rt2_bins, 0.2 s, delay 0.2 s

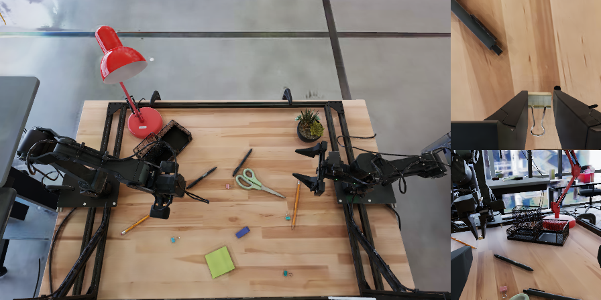R 30 -220 192, 24 97 1, 97 -24 -7, 80. L -26 190 61, 8 -27 -96, -98 16 -13, 14. Camera -305 23 1026, 42 -2 -91, -2 -100 1

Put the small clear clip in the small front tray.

0 128 128 128 128 128 128 0 162 139 130 154 117 103 255
